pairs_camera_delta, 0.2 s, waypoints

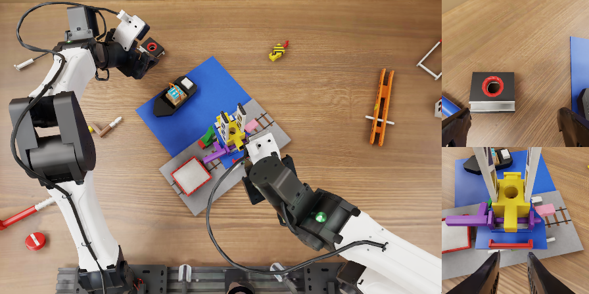R 67 28 770, -32 -41 85, 89 -43 13, 24. L -196 -242 942, 52 -26 81, 74 62 -28, 73. Camera 890, -1 -31 -95

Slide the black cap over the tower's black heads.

R: rotation rx=+0.0 ry=-0.1 rz=+0.0 grip=-1 | L: position x=-12 y=-8 z=+16 rotation rx=+1.2 ry=-3.0 rz=+0.4 grip=+1
